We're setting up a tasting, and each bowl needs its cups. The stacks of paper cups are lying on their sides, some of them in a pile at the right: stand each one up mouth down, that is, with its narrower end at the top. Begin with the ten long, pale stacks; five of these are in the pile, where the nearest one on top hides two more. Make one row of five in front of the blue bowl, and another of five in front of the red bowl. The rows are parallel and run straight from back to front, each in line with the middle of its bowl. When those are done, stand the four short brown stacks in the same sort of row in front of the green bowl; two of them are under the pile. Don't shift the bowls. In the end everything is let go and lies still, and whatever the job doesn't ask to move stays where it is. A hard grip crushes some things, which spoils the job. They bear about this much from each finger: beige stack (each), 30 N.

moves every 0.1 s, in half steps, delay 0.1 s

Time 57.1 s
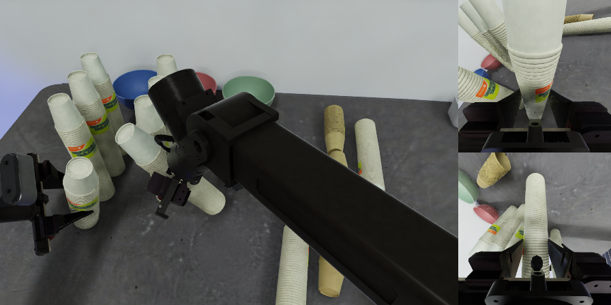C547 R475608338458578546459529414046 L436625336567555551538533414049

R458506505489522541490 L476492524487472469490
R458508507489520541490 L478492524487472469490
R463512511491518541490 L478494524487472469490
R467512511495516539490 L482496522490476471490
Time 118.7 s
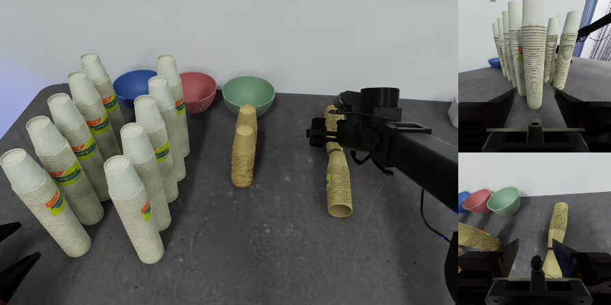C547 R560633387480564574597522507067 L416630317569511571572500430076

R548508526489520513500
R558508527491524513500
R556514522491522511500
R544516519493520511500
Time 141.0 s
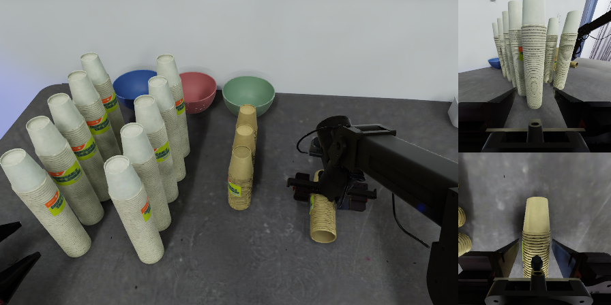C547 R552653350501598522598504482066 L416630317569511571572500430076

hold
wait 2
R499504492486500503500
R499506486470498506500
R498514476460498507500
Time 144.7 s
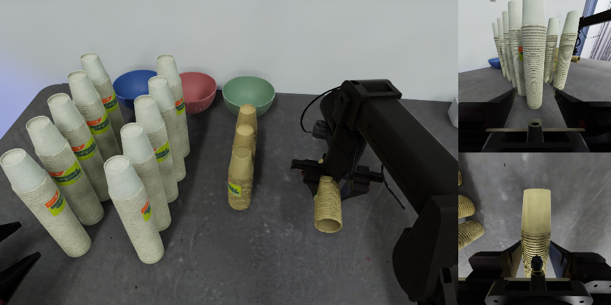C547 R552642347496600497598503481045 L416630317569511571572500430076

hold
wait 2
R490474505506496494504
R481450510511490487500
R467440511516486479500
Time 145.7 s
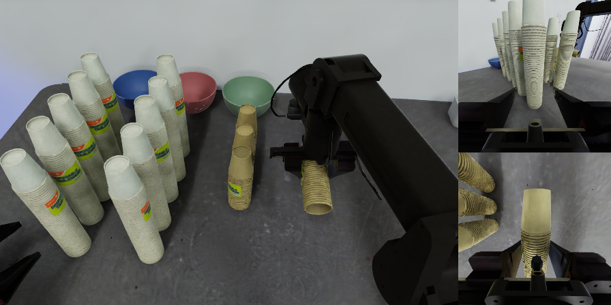C547 R542626350514598516599486495045 L416630317569511571572500430076

R465440509528494472500
R463440509530494472500
R462444505532496471500
R460444503536496471500
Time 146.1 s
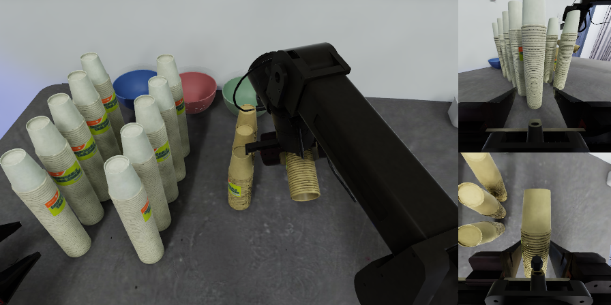C547 R533614350529590533595470497045 L416630317569511571572500430076

R458444503538496473500
R456450502540496473500
R456456500542496475500
R455468494544496476500
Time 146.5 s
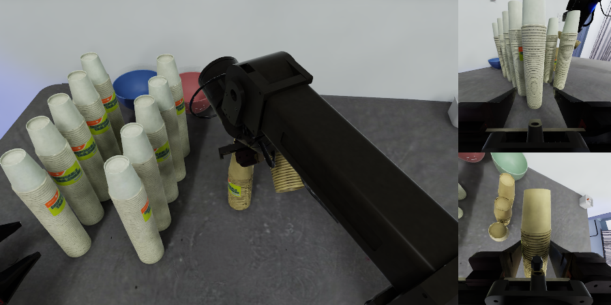C547 R524606348540574554589455495045 L416630317569511571572500430076

R455474488547496480500
R458488479547496484500
R460496475549496486500
R468512472548500492500
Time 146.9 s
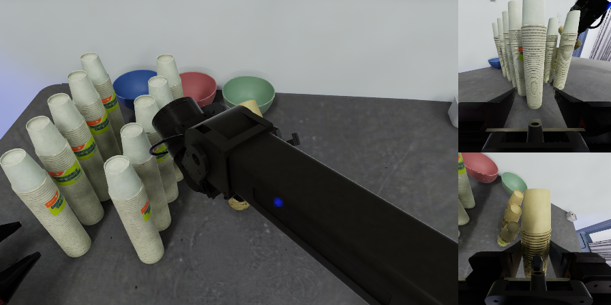C547 R515605343544553573584447488045 L416630317569511571572500430076

R472520472546500498500
R480528476543502505500
R482532479541502509500
R485536487539504515500
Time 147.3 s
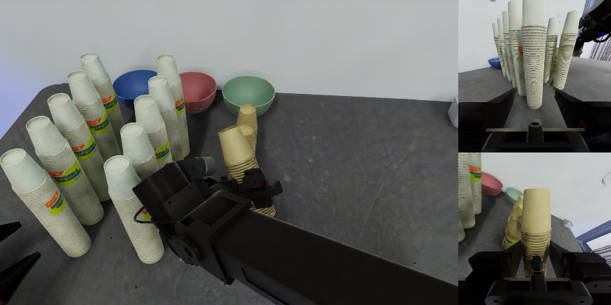C547 R510613337542535584584451478045 L416630317569511571572500430076

R485538493536502519500
R486538501534502523500
R486544505532502524500
R489542509530500526500
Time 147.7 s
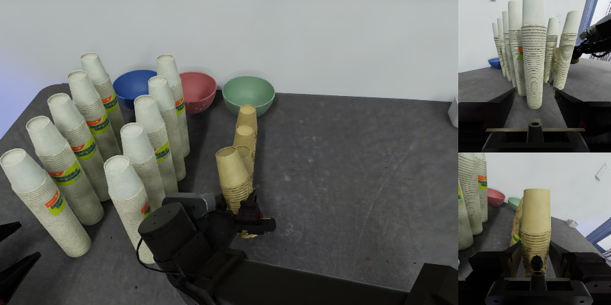C547 R507623336538523589589466470045 L416630317569511571572500430076

R493540509530500526500
R495540512530498528500
R497540514528496526500
R501530512524498522500
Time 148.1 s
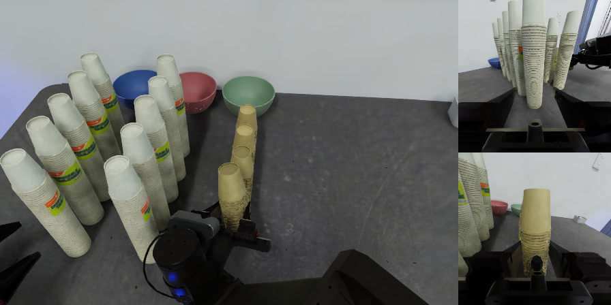C547 R506632338534513593594485468045 L416630317569511571572500430076

R503522508517498517500
R504520506513498511500
R506522506511498507500
R506520504508500505500
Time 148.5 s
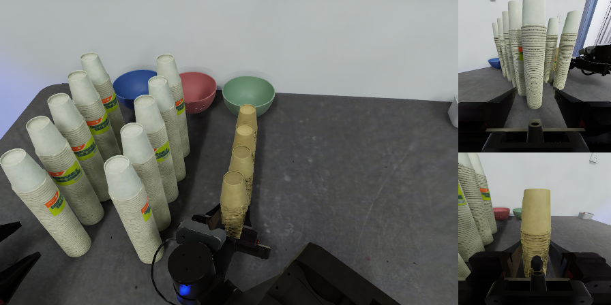C547 R506636339532507594595495468045 L416630317569511571572500430076

R506516502506500506500
R506516502506500506500
R506516504506498506500
R506520504504498504500
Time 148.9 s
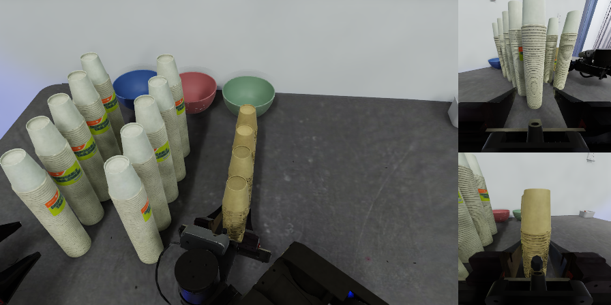C547 R507638340532504595595501468046 L416630317569511571572500430076

R504520502
R504520500
R504520500
R502520500
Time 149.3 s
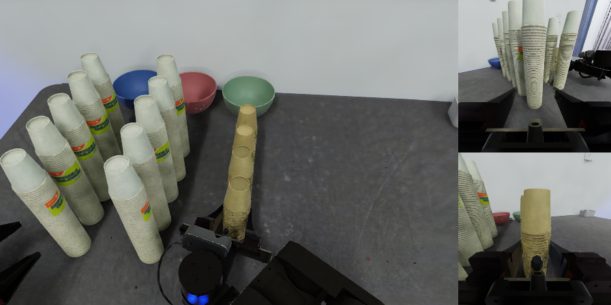C547 R507638340532502595595503468046 L416630317569511571572500430076

R502520500496498496500
R504520500496498496500
R502518500496498496500
R502518500496498496500
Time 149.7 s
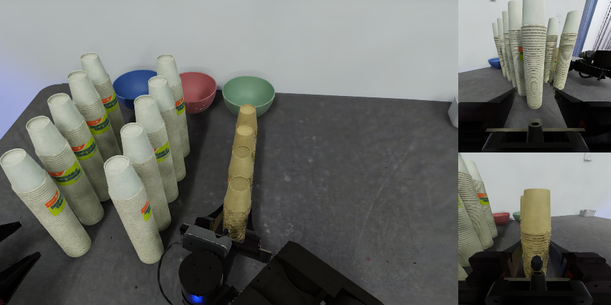C547 R507638340532502595595503468046 L416630317569511571572500430076

R502518500496498496500
R502518500496498496532
R502518500496498496532
R504510498498500498520
hold
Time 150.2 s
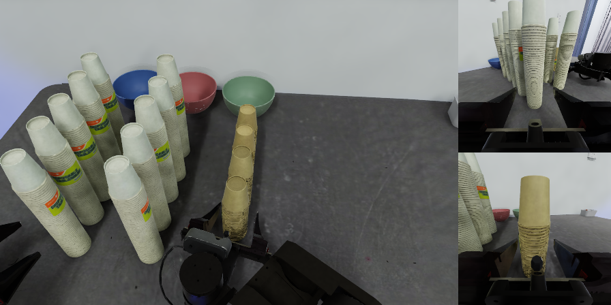C547 R507641340531504595595500469076 L416630317569511571572500430076

hold
hold
hold
R494496480500500498500
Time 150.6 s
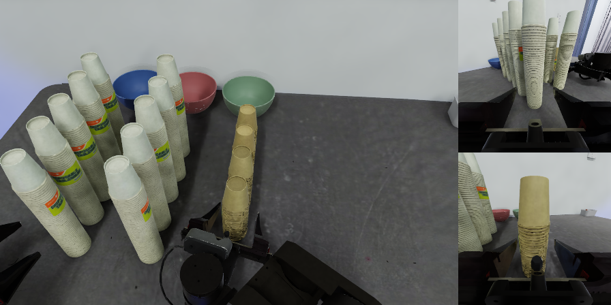C547 R507640340531504595595501469076 L416630317569511571572500430076

R489496459
R481482443497502490500
R484472445497502486500
R490470455497502484500
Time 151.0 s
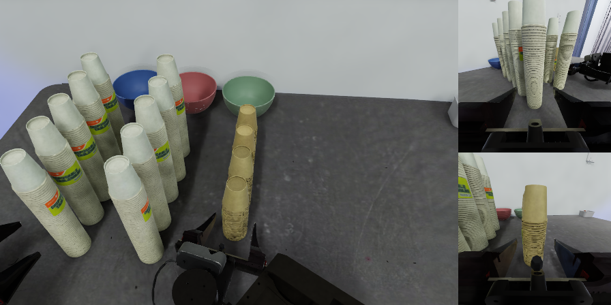C547 R504638331531504595595496470076 L416630317569511571572500430076

R496482470497502488500
R494486476500500496500
R492488477
R492488479500498504500
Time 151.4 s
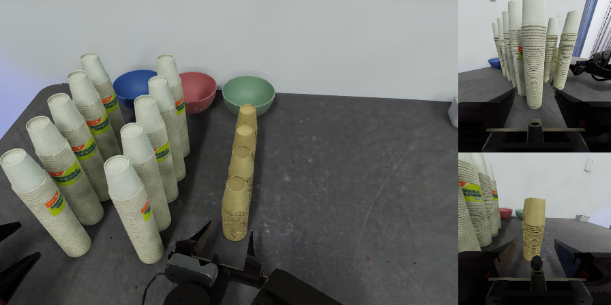C547 R503635326530503595595492470076 L416630317569511571572500430076

R493490483500500506500
R495492484501502508500
R495494484501502508500
R497494484503502508500
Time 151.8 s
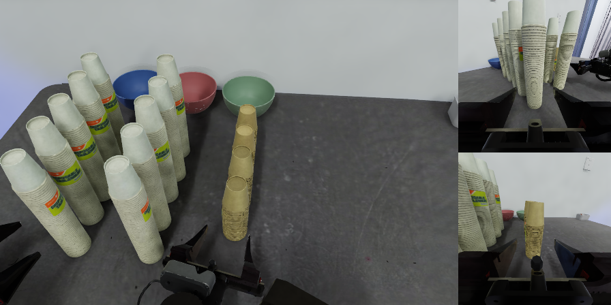C547 R501633323530504595595497470076 L416630317569511571572500430076

R497494486503502508500
R497494488502502506500
R500496494
hold
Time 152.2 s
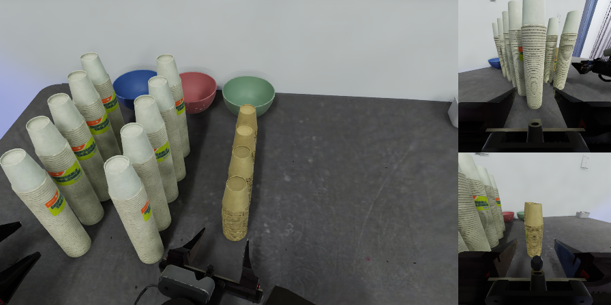C547 R501633321530503595595500470076 L416630317569511571572500430076

hold
hold
hold
hold
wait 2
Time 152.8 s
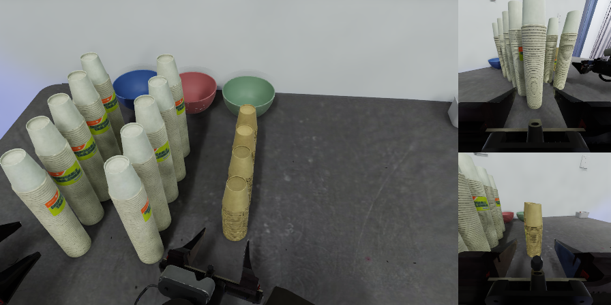C547 R501633321531503595595501469076 L416630317569511571572500430076

hold
hold
hold
hold
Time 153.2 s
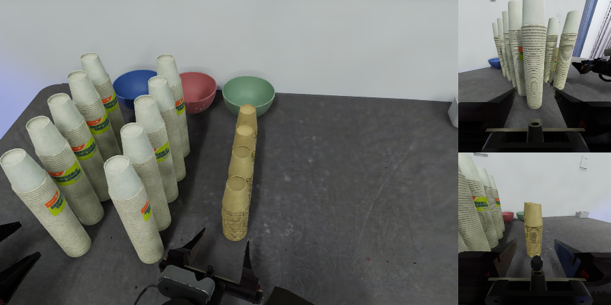C547 R501633321531503595595501469076 L416630317569511571572500430076

hold
hold
hold
hold
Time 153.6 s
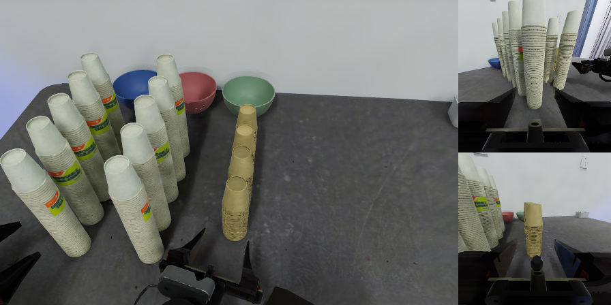C547 R501633321531503595595501469076 L416630317569511571572500430076

done
